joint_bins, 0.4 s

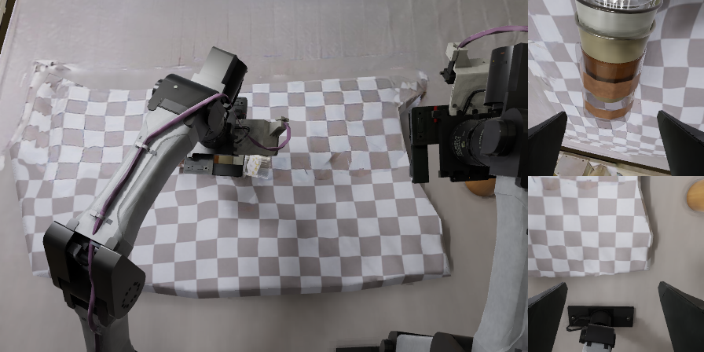R joints -10 85 111 -88 -5 -10, 271 -290 256, 47 1 -88, 2 -100 0, 87. L joints -28 116 115 -74 -3 69, 401 84 121, 25 -8 -96, -96 11 -26, 87. Camera 7 -23 855, 40 0 -92, -5 -100 -2

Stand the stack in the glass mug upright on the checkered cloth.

128 128 128 128 128 128 255 125 130 120 138 127 133 255
